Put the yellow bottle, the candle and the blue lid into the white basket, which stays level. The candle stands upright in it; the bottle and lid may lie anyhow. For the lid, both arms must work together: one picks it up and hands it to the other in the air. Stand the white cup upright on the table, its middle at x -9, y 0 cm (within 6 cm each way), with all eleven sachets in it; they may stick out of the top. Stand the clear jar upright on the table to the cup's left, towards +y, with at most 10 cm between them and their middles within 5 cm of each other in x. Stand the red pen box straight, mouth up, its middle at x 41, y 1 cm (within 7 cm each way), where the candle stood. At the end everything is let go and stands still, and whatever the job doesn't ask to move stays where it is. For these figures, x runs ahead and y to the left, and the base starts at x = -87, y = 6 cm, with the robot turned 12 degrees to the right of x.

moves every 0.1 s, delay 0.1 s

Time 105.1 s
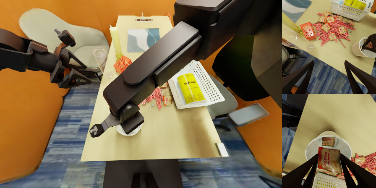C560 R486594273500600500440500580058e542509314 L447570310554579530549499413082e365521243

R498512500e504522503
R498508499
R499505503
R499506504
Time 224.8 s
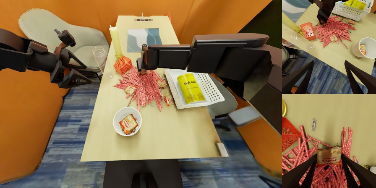C560 R505610359494593537598499518064e569539313 L447570310554579530549499413082e365521243

R504493508
R504490508
R504488508
R504486508
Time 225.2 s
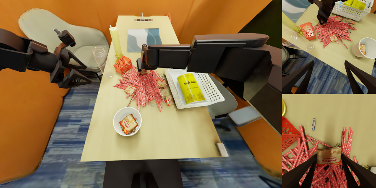C560 R505610359494593536598499518064e569538313 L447570310554579530549499413082e365521243

R503482510503502500500
R503482510503501500500
R501485508
R501489507
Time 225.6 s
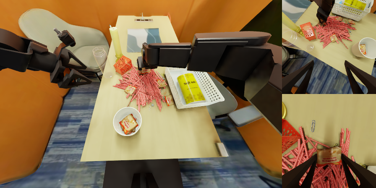C560 R506609360495593537598499517064e569537313 L447570310554579530549499413082e365521243

R502490506
R502490506
R502491505
R501494503
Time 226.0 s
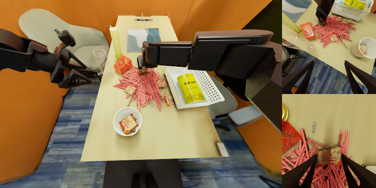C560 R506606361495592538598498517064e570536313 L447570310554579530549499413082e365521243

R500498501
hold
hold
R499494497
R498488494500498500500
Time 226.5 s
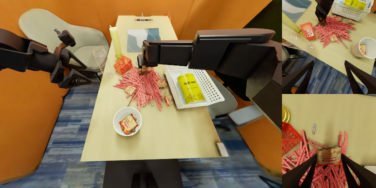C560 R506606361495592538599499517064e570535313 L447570310554579530549499413082e365521243

R494483485499494499500
R494481478498492498500
R491483470497489497500
R491486465496487497500
